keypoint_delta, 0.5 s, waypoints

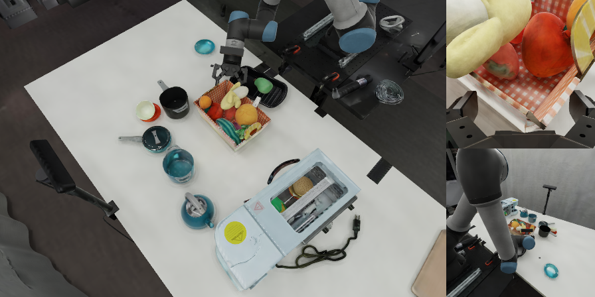R 21 949 755, -15 58 -80, -98 0 19, 80. Camera 1018, 0 89 45, 100 0 0

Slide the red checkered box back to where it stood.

R481501386542498513530498476
